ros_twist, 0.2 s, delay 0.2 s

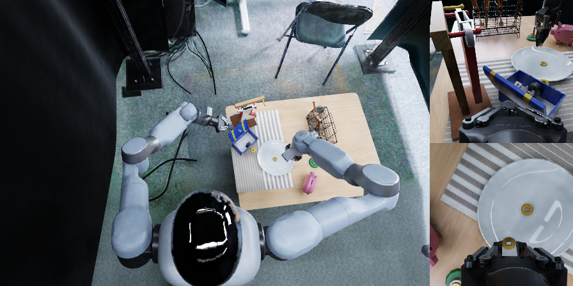R 388 -425 55, 6 -7 -100, 82 58 1, 23. L 537 -143 89, -7 -82 -57, -100 9 0, 0. Camera 33 -9 1393, 31 -2 -95, -2 -100 1

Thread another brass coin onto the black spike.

right_twist: {linear: {x: -0.024, y: -0.150, z: 0.040}, angular: {x: -0.12, y: -0.10, z: 0.00}}
right_gripper: {position: 0.010}
left_twist: {linear: {x: 0.000, y: 0.000, z: 0.000}, angular: {x: 0.00, y: 0.00, z: 0.00}}
left_gripper: {position: 0.000}
